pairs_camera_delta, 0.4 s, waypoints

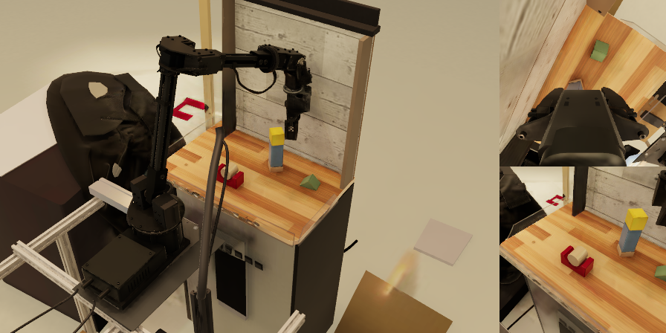R 88 -83 1177, 2 77 64, -10 64 -76, 46. Camera 798, 0 -78 -62

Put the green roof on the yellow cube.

position x=+45 y=+95 z=+27 rotation rx=-0.7 ry=+14.3 rz=+12.1 grip=+1
